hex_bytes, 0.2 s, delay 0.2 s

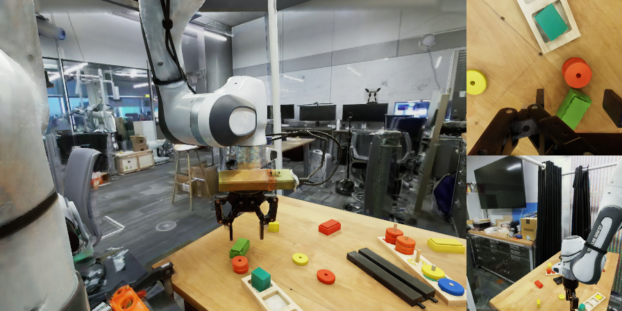R 22 288 486, 0 100 0, -100 0 -3, 62. Camera 366, -1 20 98, 100 3 0

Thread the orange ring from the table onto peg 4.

80581384A7FC80D7F4441
